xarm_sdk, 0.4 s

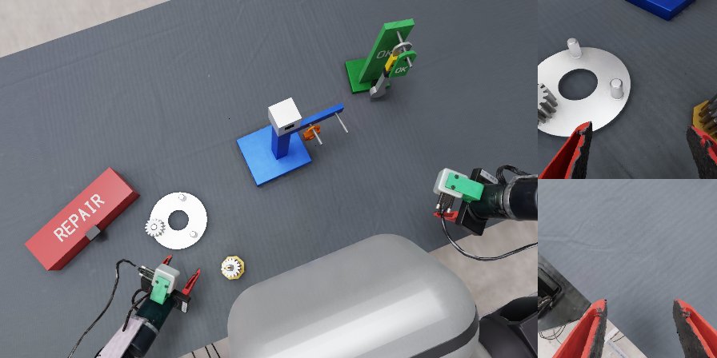R 181 -317 205, 27 26 -93, 69 -73 0, 40. L 274 206 72, 55 -62 -55, -74 -67 1, 61. Camera 204 34 919, 21 -9 -97, -39 -92 0
right.set_servo_cartesian([180.8, -316.7, 204.5, -179.9, -22.0, 43.5])
right.set_gripper_position(341)
left.set_servo_cartesian([273.8, 206.4, 72.2, 178.6, -56.4, -46.7])
left.set_gripper_position(528)

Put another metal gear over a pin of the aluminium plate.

right.set_servo_cartesian([180.7, -316.5, 204.6, -179.9, -22.0, 43.5])
left.set_servo_cartesian([208.2, 155.8, 75.1, 179.6, -62.6, -60.1])
left.set_gripper_position(534)
